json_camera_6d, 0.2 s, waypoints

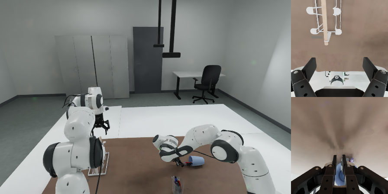R 294 546 1222, 64 70 30, -9 -33 94, 15. L -324 271 1072, 5 97 22, 99 -7 11, 88. Camera 976, 0 -93 -36
{"right": {"position": [0.294, 0.546, 1.222], "rotation": [-0.763, 0.629, 0.151, -0.085, -0.329, 0.940], "gripper": 0.015}, "left": {"position": [-0.324, 0.271, 1.072], "rotation": [-0.120, -0.211, 0.970, 0.992, -0.071, 0.107], "gripper": 0.088}}

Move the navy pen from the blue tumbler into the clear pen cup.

{"right": {"position": [0.294, 0.547, 1.238], "rotation": [-0.735, 0.655, 0.174, -0.093, -0.351, 0.932], "gripper": 0.015}, "left": {"position": [-0.324, 0.271, 1.072], "rotation": [-0.120, -0.211, 0.970, 0.992, -0.071, 0.107], "gripper": 0.088}}
